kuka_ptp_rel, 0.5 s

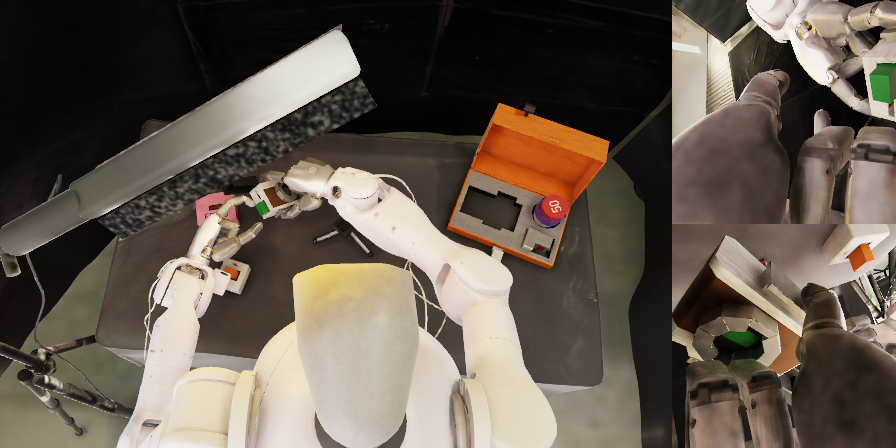R joints 64 -4 11 52 -109 0 16, 492 183 117, -14 58 -80, -78 -56 -27, 78, tips -49 -60 200, -48 -154 197, -18 -80 97, 2 -80 89, 20 -86 80. L joints -15 -32 97 107 -80 10 10, 414 222 199, 37 -92 -8, 92 38 -8, 43, tips -44 76 198, -40 130 199, -16 78 99, 5 79 94, 23 83 83. Camera 9 25 1272, 34 2 -94, 3 -100 -1

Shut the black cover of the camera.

R: PTP_REL {A1 8.79, A2 -1.92, A3 -16.24, A4 -0.30, A5 -21.31, A6 -23.97, A7 1.49}
R: GRIP(65.7)
L: PTP_REL {A1 1.91, A2 0.78, A3 5.09, A4 8.81, A5 15.37, A6 -2.07, A7 -33.89}
L: GRIP(30.1)
L: SET_thumb({thumb_x 2.4, thumb_y 4.4, thumb_z -1.1})
L: SET_index({index_x 1.7, index_y -4.8, index_z -0.9})
